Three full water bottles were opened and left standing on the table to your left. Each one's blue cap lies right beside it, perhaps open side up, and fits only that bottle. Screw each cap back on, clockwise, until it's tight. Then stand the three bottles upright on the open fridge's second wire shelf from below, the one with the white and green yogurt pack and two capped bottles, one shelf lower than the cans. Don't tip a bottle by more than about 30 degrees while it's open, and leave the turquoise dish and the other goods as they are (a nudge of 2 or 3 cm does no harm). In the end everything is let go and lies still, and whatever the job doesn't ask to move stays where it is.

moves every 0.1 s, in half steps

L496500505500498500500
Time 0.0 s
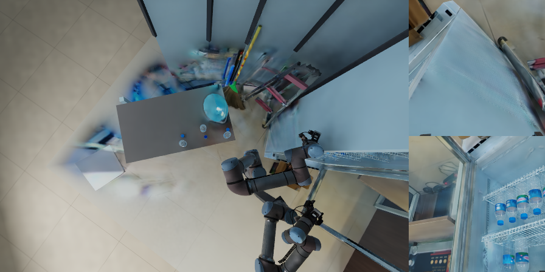C584 R694788158578548541451505587087 L680792271538589525444500583087

L488502517498492501500
L472504536497482502500
L453508557492468503500
L430510579489456506500
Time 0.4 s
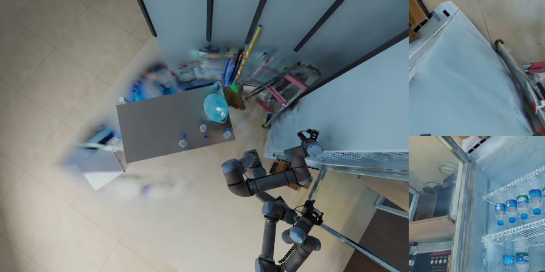C584 R694788158578548541451505587087 L677792275535590527439500579087

L405514600486442505500
L378518617485430507500
L351522627482420506500
L321526632479410506500
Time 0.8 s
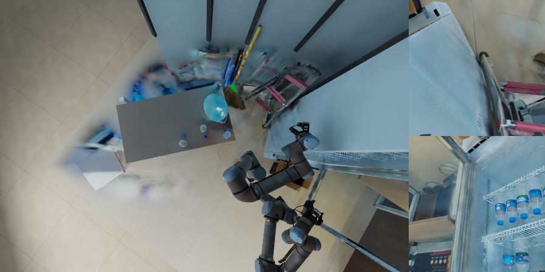C584 R694788158578548541451505587087 L664795288525592529420503560087

L295528630476402505500
L270530624474394505500
L315524591480418503500
L298526579478414501500
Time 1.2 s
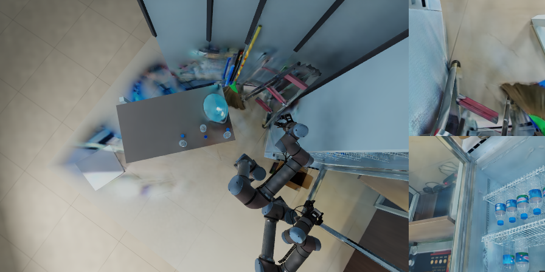C584 R694788158578548541451505587087 L639798303511595528403505523087

L280528565480410500500
L249532554476400498500
L297524537482420499500
L279526521480414497500
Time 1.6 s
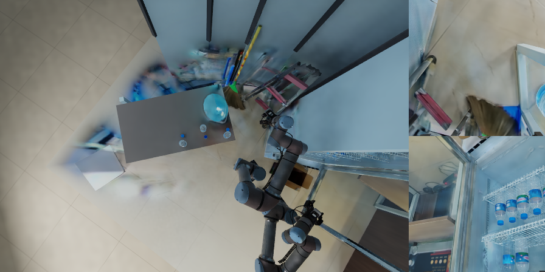C584 R694788158578548541451505587087 L613802310502598522401505486087

L268528504479410496500
L245532486478402494500
L298526483484422495500
L293528467484422495500
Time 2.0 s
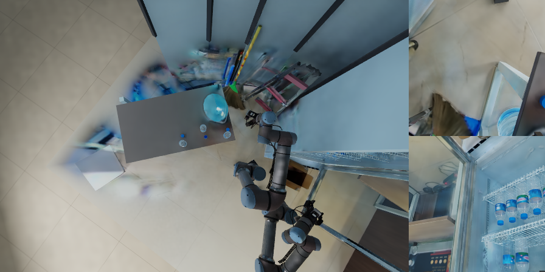C584 R694788158578548541451505587087 L586805309497599513413504451087

L297528452484422492500
L291528438484420492500
L293528427486420491500
L311526421486424491500
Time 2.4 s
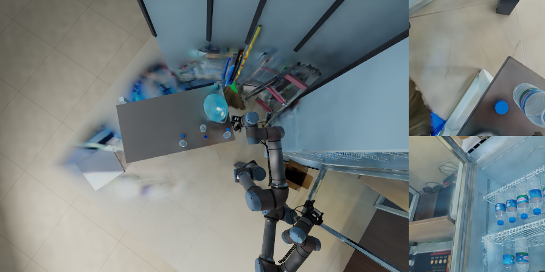C584 R694788158578548541451505587087 L561809303497600506433502425087

L338524423488434491500
L370520433490446493500
L407514448494460495500
L442510467495474496500
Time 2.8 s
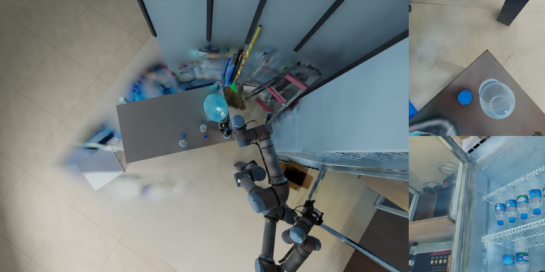C584 R694788158578548541451505587087 L545811295499600501453501412087

L467504480499486498500
L483502491499492498500
L492500496
L494500499
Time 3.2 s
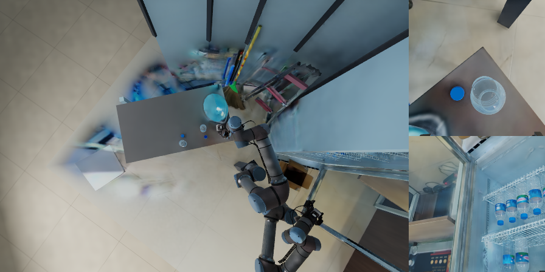C584 R694788158578548541451505587087 L542812293500600500457500410087

hold
hold
R499500508500498500500
R493498533500490503500
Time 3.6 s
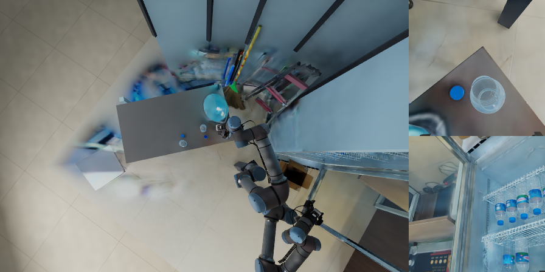C584 R694788158577548541451505587087 L541812293500600500458500409087

R483496573498480507500
R469496624497466510500
R454494674497452512500
R437494720495438514500
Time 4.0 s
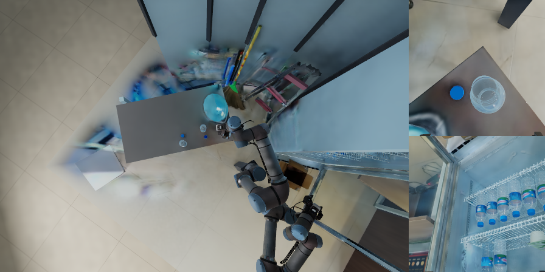C584 R691787171570552549441504580087 L541812293500600500458500409087

R416496761497426515500
R428498712497440512500
R411502732499432511500
R393510751500422510500
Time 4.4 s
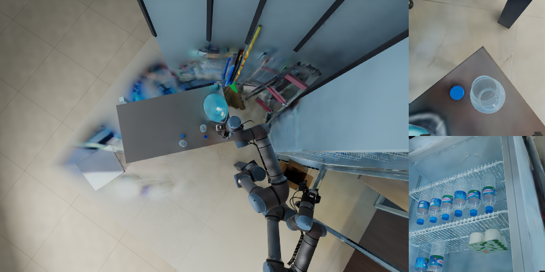C584 R682787199551556565421501561087 L541812293500600500458500409087

R411508702502436509500
R389516726505426506500
R367526738508416507500
R389522691508432504500
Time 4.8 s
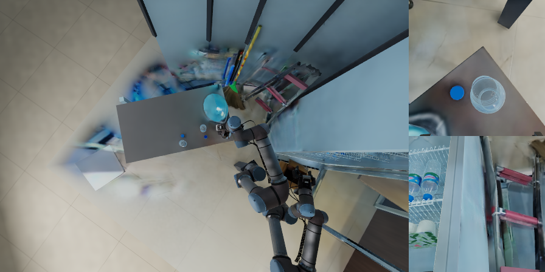C584 R669789227527556578406498534087 L541812293500600500458500409087

R369534704511422504500
R352544704515416503500
R380538660512434503500
R363550660517426502500
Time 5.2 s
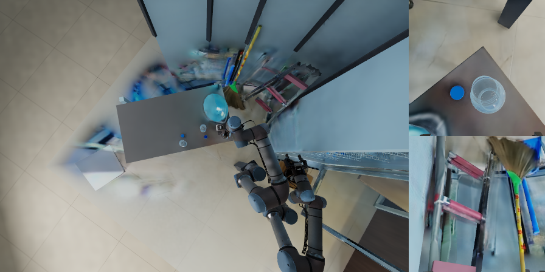C584 R654794250500553585400495503087 L541811293500600500458500409087

R355560649518424501500
R343570643523418500500
R341578627526416501500
R349582603527422502500
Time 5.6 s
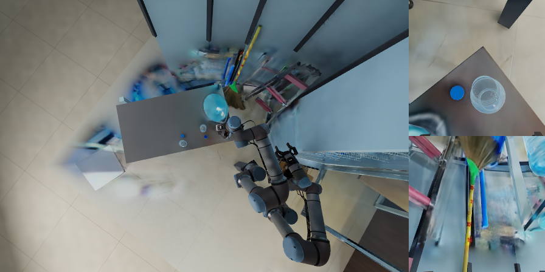C584 R636801268471545584405496470087 L541812293500600500458500409087

R367578577524430502500
R392568553521444501500
R422550532516458501500
R449534519511474501500
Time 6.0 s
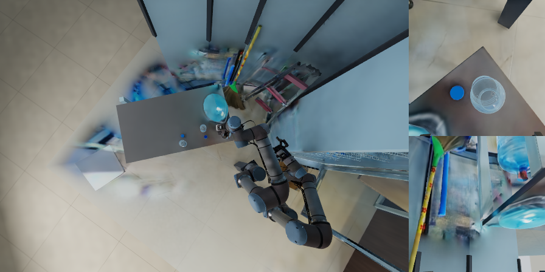C584 R623810276451538578415499447087 L541812293500600500458500409087

R470518510506484501500
R484510505503492500500
R491504502
R494502502
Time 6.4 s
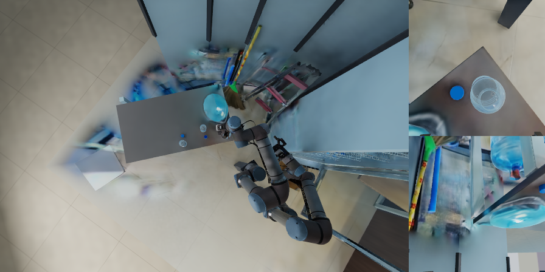C584 R620811276447536577418500443087 L541812293500600500458500409087

R496500501
hold
hold
hold
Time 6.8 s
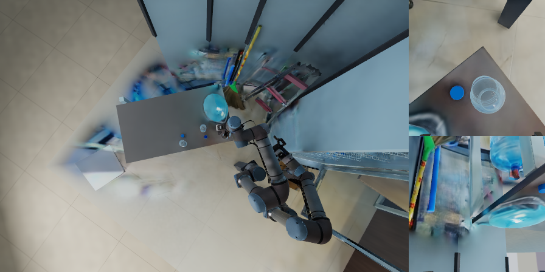C584 R620811277447536576418500443087 L541812293500600500458500409087

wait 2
L506524495
L519576483
L531628468
L538640464
L530614470
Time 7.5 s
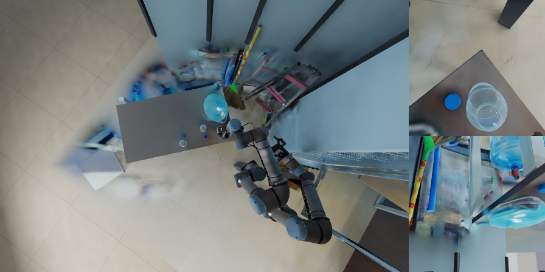C584 R619811277447536576418500443087 L544823290500600500457500410087

L521576479
L513542487
L506520495
L503510498
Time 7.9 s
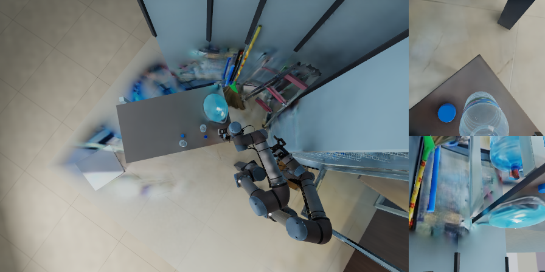C584 R620811277447536576418500443087 L546831288500600500457500410087

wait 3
L498496501
L498496501
L498496501
L498496501
